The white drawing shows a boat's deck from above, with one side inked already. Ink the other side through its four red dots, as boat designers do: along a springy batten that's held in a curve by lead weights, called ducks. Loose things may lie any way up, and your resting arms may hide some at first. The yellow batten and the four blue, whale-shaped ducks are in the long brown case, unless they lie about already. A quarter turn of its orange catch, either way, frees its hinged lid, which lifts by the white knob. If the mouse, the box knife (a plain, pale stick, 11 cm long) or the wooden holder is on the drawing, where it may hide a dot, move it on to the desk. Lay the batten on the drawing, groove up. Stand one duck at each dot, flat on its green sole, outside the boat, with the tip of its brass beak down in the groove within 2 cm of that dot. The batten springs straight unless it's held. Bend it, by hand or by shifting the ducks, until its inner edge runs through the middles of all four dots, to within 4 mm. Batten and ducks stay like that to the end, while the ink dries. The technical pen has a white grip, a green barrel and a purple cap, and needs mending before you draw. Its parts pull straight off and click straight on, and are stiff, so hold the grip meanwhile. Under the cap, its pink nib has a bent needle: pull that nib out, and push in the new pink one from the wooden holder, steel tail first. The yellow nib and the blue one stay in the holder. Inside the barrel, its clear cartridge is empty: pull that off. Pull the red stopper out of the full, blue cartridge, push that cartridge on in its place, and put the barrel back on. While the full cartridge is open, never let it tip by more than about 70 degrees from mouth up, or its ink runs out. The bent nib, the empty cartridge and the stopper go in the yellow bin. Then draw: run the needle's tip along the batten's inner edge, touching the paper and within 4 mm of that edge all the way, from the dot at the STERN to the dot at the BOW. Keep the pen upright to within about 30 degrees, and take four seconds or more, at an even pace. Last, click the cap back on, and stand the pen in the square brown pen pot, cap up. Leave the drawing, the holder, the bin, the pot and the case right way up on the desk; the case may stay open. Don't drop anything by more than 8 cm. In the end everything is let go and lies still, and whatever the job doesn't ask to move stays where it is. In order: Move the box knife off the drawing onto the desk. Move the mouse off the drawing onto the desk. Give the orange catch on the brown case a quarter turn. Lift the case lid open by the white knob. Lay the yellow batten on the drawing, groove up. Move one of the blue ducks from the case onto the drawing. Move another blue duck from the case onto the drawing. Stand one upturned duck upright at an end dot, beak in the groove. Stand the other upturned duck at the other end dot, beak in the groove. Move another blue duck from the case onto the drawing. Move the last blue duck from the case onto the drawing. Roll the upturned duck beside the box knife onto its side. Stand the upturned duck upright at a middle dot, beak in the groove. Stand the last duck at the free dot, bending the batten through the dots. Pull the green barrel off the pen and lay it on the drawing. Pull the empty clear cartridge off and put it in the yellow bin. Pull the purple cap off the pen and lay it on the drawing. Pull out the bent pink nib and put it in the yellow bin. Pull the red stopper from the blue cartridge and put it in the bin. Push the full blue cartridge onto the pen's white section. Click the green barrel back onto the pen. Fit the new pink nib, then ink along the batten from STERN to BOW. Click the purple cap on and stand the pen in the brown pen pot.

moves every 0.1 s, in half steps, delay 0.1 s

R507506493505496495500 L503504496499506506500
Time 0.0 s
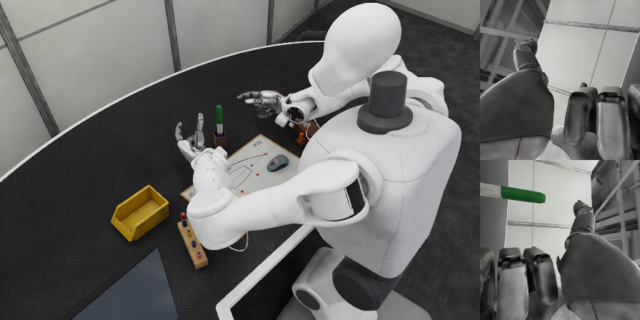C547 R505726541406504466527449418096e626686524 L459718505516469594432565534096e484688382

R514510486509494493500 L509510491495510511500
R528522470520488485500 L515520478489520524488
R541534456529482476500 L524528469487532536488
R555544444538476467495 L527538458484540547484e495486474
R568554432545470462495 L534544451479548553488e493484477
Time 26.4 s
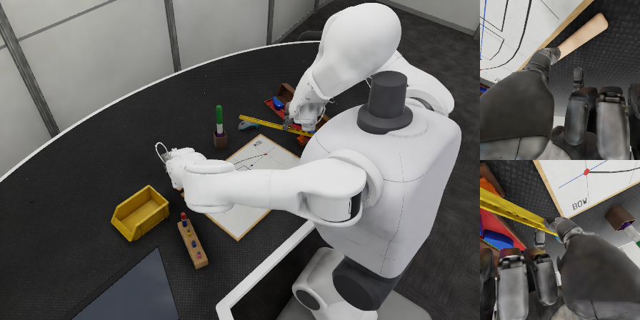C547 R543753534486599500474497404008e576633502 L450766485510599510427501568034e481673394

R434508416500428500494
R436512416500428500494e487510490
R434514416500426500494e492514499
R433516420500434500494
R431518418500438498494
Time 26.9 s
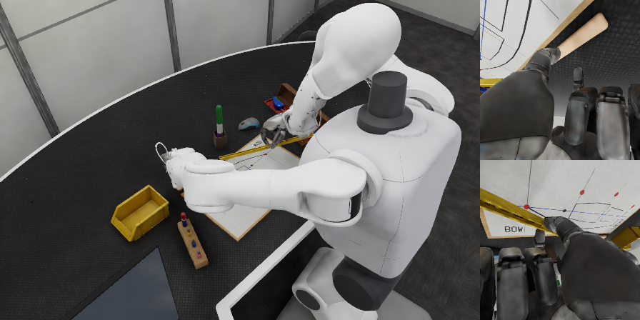C547 R524756511489599491543497410008e570635496 L450766485510599510427501568034e481673394

R429520419500446498494
R429524421500454500494e491538511
R439522436500464500494
R451518448500470500494
R466512460500478500494
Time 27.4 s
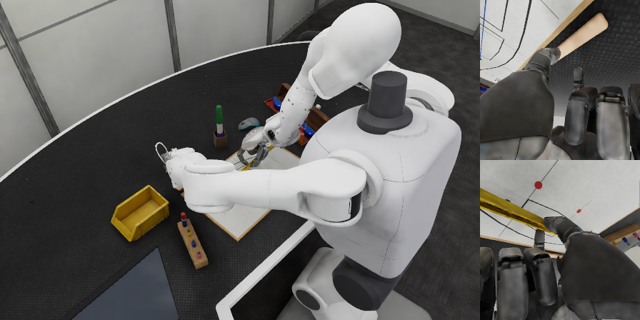C547 R506761490494599488579497438008e565643494 L450766485510599510427501568034e481673394

R479508479500488500494
R489504491500494500494e506512515
R499500496e508506515
R500500502
hold
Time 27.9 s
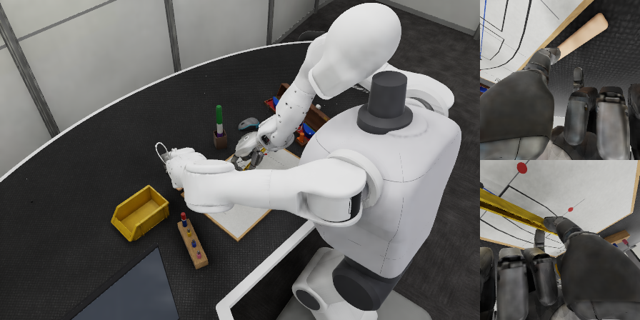C547 R502763486495599487584497445008e565647496 L450766485510599510427501568034e481673394

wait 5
R502510498
R502522498500502500494
R500528498500504500494e507534521
R499530496e512540529
R502524500
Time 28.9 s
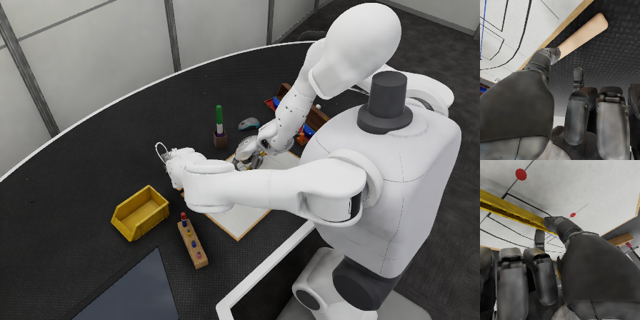C547 R502768485495599487583497444008e566652498 L450766485510599510427501568034e481673394

R500516500
R498508500500502500520
R500502500500502500520e510508513
R500500500500500500513e510506513
hold
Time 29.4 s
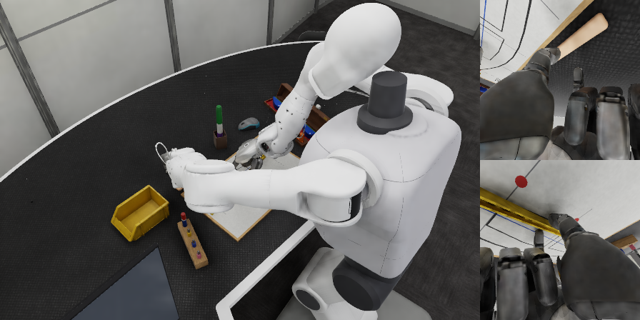C547 R502771485495599487582496443022e567656500 L450766485510599510427501568034e481673394

hold
hold
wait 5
R500486500
R500474500
R508462515500510500500e528476529
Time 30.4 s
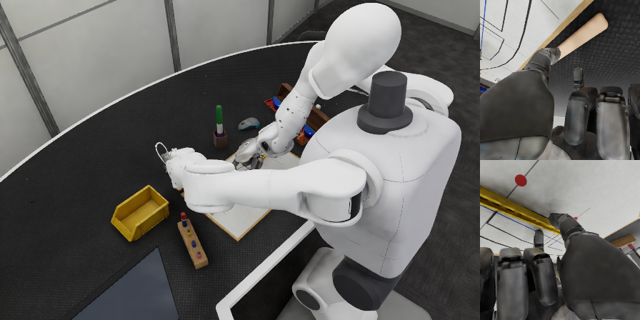C547 R502769485495599487583496444023e568654502 L450766485510599510427501568034e481673394

R520452530500518500500e540468539
R544468569500540498509
R564486598500562498509
R571492608500568498510
R571494610499566496507
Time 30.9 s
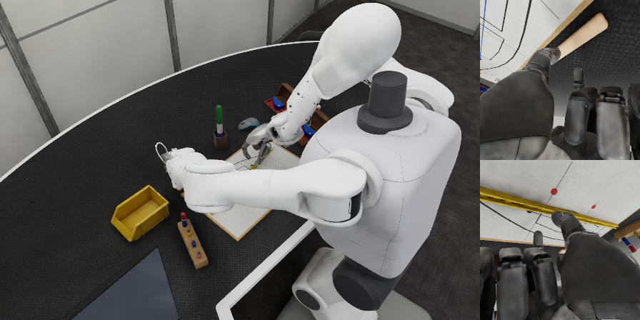C547 R513761502492599489556495418032e578648510 L450766485510599510427501568034e481673394

R573494609499566496509e528478514
R573492609499568496507e521478507
R569492608502566500505
R571494610504568503500
R573494609507568505500
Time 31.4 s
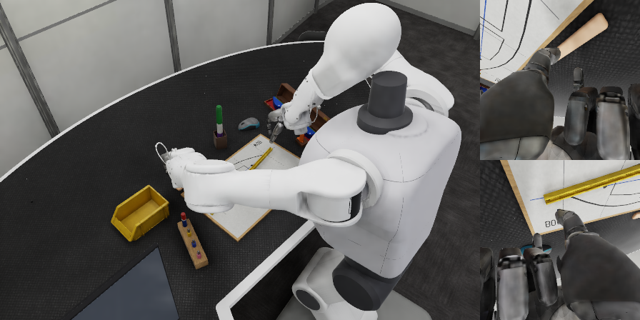C547 R533759533489599496494495400043e587644516 L450766485510599510427501568034e481673394

R573492607507566505500
R568492602507564505500
R564494598507560505500e498504500
R553496580504548503500
R540496561504538503500
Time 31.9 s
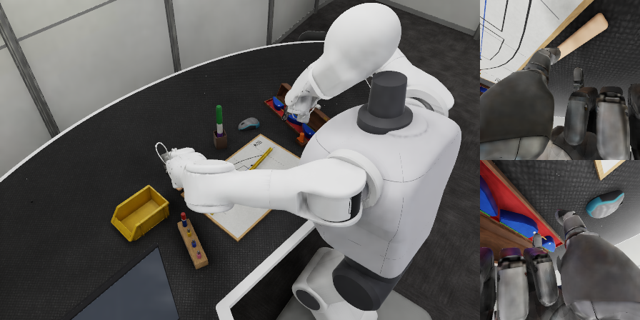C547 R552758561486599510438499421043e591645518 L450766485510599510427501568034e481673394

R530498542502528502500
R518498528502518502500e483502490
R508500511502508500500
hold
hold
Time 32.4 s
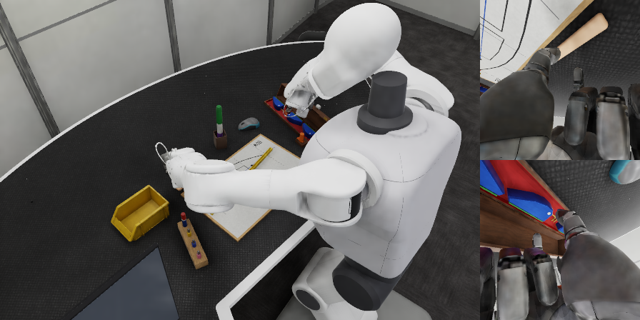C547 R558757570487598515425500434043e589646517 L450766485510599510427501568034e481673394

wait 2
R502514502
R503528506
R505540505
R505550505e477538493
R502540502e470530486
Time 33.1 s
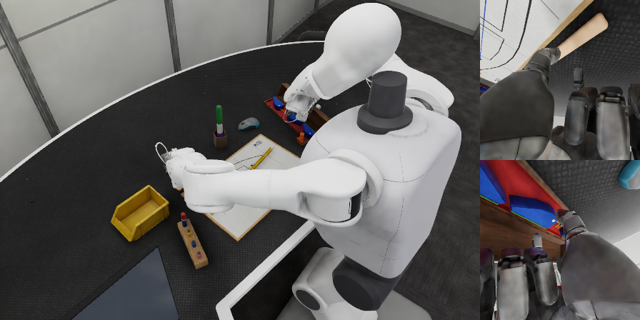C547 R559764571487598514425500434043e588651518 L450766485510599510427501568034e481673394

R498528498
R500514500500500502479
R500502500498500502479
R500498500500500500493e491498495
R500500500500500500494e491498493
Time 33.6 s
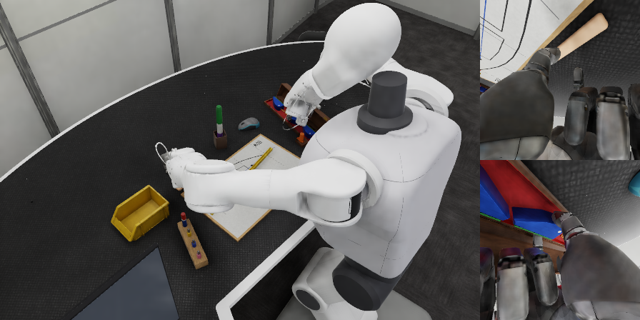C547 R559769571487598514425499434033e584656516 L450766485510599510427501568034e481673394

R496500501500498500494
R498498500500500500504
hold
hold
hold
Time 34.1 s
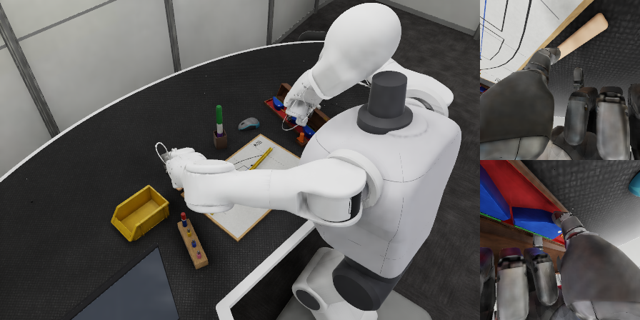C547 R559769571487598514424499434033e584655516 L450766485510599510427501568034e481672394

hold
hold
R498488500 L502494488504500499500
R498476500 L503490475506498501500
R491466491500494500500 L503480445514496502505
R483462482498490500500e478456475 L510472422523496503505
